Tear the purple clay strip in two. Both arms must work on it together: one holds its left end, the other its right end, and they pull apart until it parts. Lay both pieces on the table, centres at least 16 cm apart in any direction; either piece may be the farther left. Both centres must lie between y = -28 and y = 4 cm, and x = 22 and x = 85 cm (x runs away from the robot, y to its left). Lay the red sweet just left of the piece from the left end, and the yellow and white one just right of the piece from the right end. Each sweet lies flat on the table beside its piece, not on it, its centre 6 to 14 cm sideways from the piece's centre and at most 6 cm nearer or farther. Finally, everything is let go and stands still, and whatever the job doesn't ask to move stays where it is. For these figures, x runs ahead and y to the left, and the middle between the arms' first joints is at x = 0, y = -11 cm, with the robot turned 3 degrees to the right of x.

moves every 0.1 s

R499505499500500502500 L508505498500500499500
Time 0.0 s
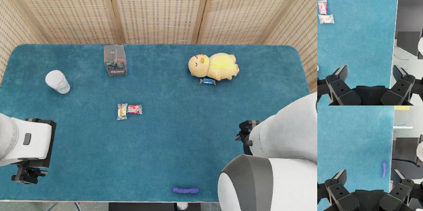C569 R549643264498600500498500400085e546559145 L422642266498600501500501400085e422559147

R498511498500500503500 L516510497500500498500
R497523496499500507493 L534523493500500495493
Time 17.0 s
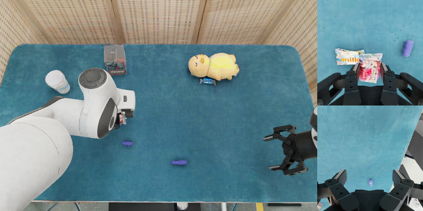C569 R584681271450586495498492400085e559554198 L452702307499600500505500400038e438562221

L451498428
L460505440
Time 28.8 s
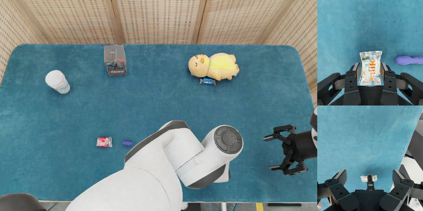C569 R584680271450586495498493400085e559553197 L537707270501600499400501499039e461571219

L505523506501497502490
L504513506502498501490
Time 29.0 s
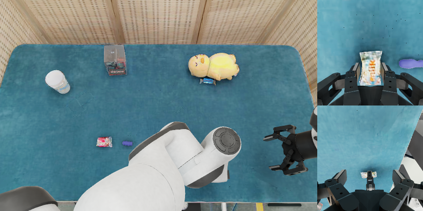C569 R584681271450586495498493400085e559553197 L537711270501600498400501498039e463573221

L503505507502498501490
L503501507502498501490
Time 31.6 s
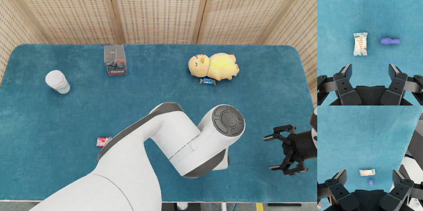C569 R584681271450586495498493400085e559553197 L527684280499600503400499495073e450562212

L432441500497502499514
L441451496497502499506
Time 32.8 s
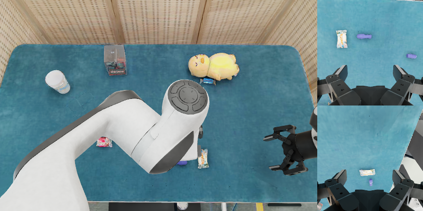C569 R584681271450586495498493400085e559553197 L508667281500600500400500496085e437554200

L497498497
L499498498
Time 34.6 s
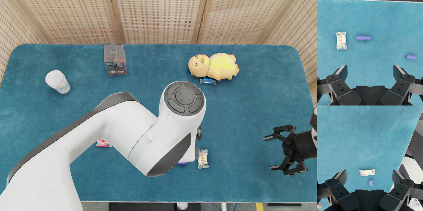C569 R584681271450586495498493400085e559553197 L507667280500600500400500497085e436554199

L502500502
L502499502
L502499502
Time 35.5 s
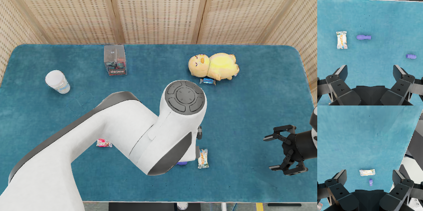C569 R584681271450586495498493400085e559553197 L508667281500600500400500497085e436554199

hold
hold
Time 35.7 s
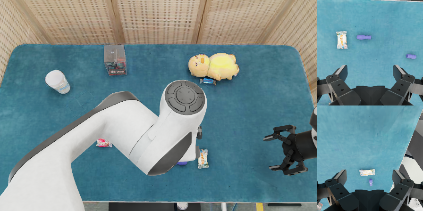C569 R584681271450586495498493400085e559553197 L508667281500600500400500497085e436554199

hold
hold
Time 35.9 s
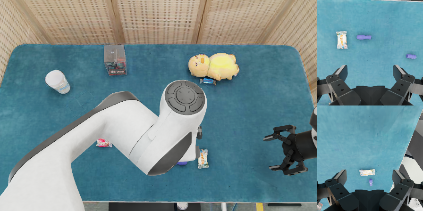C569 R584681271450586495498493400085e559553197 L508667281500600500400500497085e436554199

hold
hold
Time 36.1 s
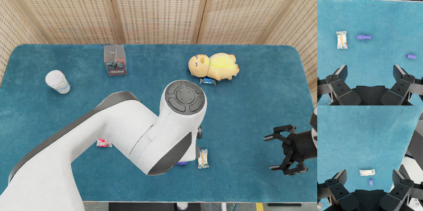C569 R584681271450586495498493400085e559553197 L508667281500600500400500497085e436554199

done
